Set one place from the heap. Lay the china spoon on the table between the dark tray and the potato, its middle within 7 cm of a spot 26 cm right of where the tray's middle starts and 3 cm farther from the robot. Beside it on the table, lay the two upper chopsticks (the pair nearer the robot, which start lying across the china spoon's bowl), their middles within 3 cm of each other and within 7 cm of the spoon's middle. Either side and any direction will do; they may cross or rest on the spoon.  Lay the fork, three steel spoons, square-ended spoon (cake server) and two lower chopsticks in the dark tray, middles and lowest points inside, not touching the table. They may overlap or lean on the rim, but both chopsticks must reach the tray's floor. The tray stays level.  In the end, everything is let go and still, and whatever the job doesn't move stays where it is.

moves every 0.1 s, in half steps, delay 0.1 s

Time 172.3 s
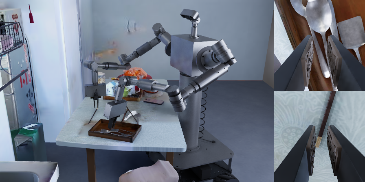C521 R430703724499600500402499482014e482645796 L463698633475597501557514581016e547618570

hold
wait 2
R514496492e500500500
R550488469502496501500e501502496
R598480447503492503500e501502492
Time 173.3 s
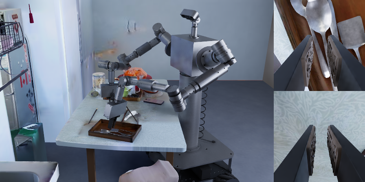C521 R464698712497600505404498472014e482645794 L463698633475597501557514581016e547618570

R637504514510486502500e501502492
R584502516506490500500e500500494
R531500507e501500498
R504500501
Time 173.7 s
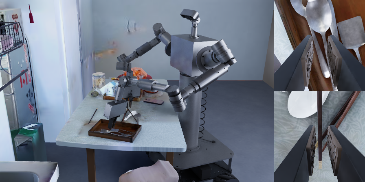C521 R489699714496599510407500464014e483645793 L463698633475597501557514581016e547618570

hold
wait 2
R500508500
R500518500
R501522503
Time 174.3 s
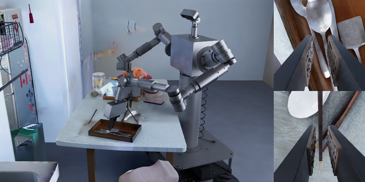C521 R489700714495599510407499464014e483646793 L463698633475597501557514581016e547618570

R501520503
R500520500
R500518500e515514499
R500514500e515514499
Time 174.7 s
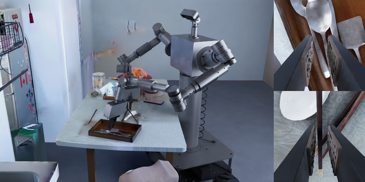C521 R488704714495599510407499464014e484647794 L463698633475597501557514581016e547618570

R502512501
R500508500
R500506500
R500504500500500500495
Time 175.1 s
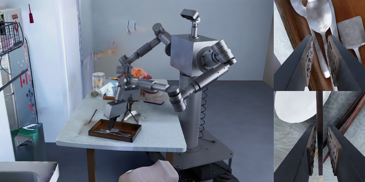C521 R488706714495599510407499464014e486648795 L463698633475597501557514581016e547618570

R500500500500500500495
R500500500500500500495
R501500498500500500495
R500500500500500500495
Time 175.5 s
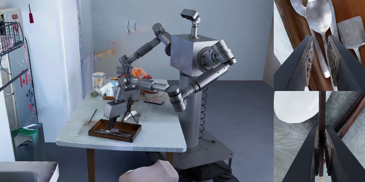C521 R488707714495599510407499464005e486649795 L463698633475597501557514581016e547618570

R500500500500500500495
R500500500500500500495
R499494504502500501504
R497490509
R494490515504500501500
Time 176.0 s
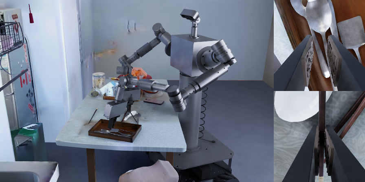C521 R488706715495599511407500464005e486648795 L463698633475597501557514581016e547618570

R493490519
R494492515504500501500
R493494514
R494494515504500501500e505504504
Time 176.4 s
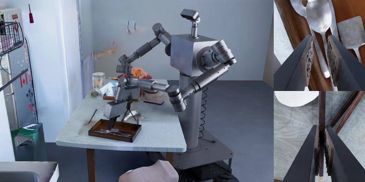C521 R487704718494599514407499464005e485648796 L463698633475597501557514581016e547618570

R494492515e506506502
R497496509
R496494511
R494488515
